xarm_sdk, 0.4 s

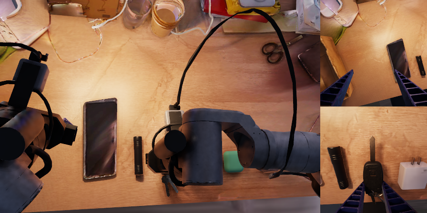R 199 5 30, 0 1 -100, 0 -100 -1, 35. L 295 278 191, 41 -11 -90, -25 -97 0, 87. Camera 173 187 871, 19 -19 -96, -4 -98 19
right.set_servo_cartesian([198.9, 5.5, 30.0, -179.7, 0.2, -0.1])
right.set_gripper_position(288)
left.set_servo_cartesian([295.2, 278.3, 191.1, -180.0, -25.3, -14.7])
left.set_gripper_position(719)

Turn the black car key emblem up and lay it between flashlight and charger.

right.set_servo_cartesian([200.5, 4.9, 14.3, -179.7, 0.2, 0.0])
right.set_gripper_position(116)
left.set_servo_cartesian([295.2, 278.4, 191.0, -180.0, -25.2, -14.7])
left.set_gripper_position(727)
